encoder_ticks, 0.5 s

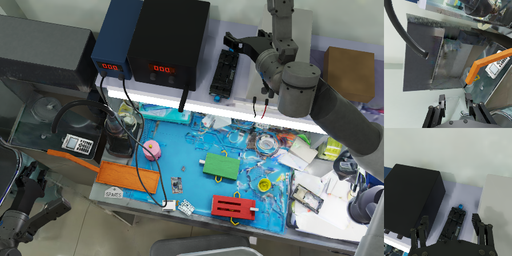R joints 85 39 -57 -101 131 37 -76, 589 -119 544, 84 15 -52, 10 -99 -13, 72. L joints 42 32 -44 -120 23 -13 -34, 387 446 282, 92 -12 -36, -38 -24 -89, 34. Camera 127 42 1163, 37 -3 -93, -8 -100 0
3012,2496,1400,902,3537,2466,1182,72,2526,2416,1552,685,2309,1903,1661,34

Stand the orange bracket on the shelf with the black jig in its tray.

3014,2384,1294,1037,3527,2299,1183,72,2518,2450,1625,812,2742,1648,2012,34
